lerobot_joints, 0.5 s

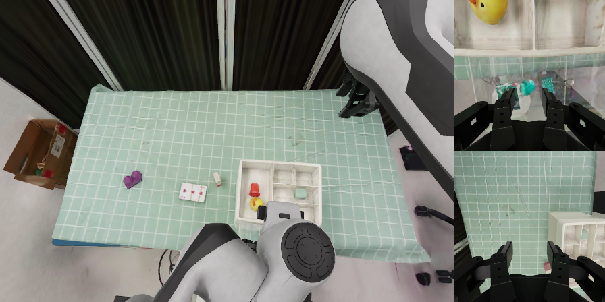R joints 0 -5 4 -107 1 102 48, 534 -205 409, 0 1 -100, -100 -2 0, 46. L joints -6 -26 -51 -151 -27 131 -78, 230 -81 194, 1 0 -100, -4 -100 0, 36. Camera 218 20 842, 38 3 -93, 10 -100 1
{"right_j1.pos": 0.0, "right_j2.pos": -4.9, "right_j3.pos": 4.5, "right_j4.pos": -106.5, "right_j5.pos": 0.6, "right_j6.pos": 101.5, "right_j7.pos": 48.4, "right_grip.pos": 54, "left_j1.pos": -5.7, "left_j2.pos": -26.2, "left_j3.pos": -51.4, "left_j4.pos": -151.2, "left_j5.pos": -26.6, "left_j6.pos": 131.3, "left_j7.pos": -78.0, "left_grip.pos": 43}

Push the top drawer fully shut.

{"right_j1.pos": 0.0, "right_j2.pos": -4.9, "right_j3.pos": 4.5, "right_j4.pos": -106.5, "right_j5.pos": 0.6, "right_j6.pos": 101.5, "right_j7.pos": 48.4, "right_grip.pos": 54, "left_j1.pos": -16.2, "left_j2.pos": -42.9, "left_j3.pos": -49.4, "left_j4.pos": -157.1, "left_j5.pos": -31.3, "left_j6.pos": 126.0, "left_j7.pos": -82.6, "left_grip.pos": 42}
